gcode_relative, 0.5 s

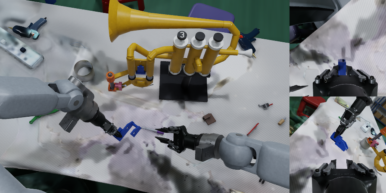R 358 67 156, 19 80 -56, 84 17 52, 27. L 334 213 113, -7 -47 -88, 47 77 -44, 21. Camera 95 58 1046, 41 9 -91, 21 -98 0

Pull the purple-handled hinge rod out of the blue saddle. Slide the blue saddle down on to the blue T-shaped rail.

T1 G91 G1 X-17.6 Y22.0 Z24.8 A6.4 B-11.3 C6.4 S28.0
T2 G91 G1 X-14.6 Y0.3 Z10.9 A-11.2 B-1.1 C-8.2 S0.0
